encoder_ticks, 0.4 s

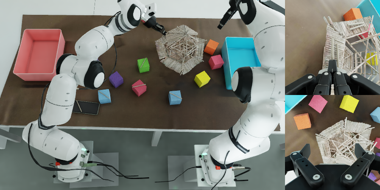R joints 11 11 -19 -82 17 86 121, 595 -383 338, -10 22 -97, -79 58 21, 88. L joints -26 51 -10 -59 -38 123 34, 685 -107 150, -5 -70 -71, -67 -50 54, 3. Camera -175 9 1197, 39 0 -92, 3 -100 1
2175,2174,1834,1112,2240,3031,3423,88,1756,2623,1930,1382,1612,3443,2437,3

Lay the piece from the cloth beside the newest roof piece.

2175,2174,1834,1112,2240,3031,3423,88,1742,2614,1941,1380,1631,3435,2411,0
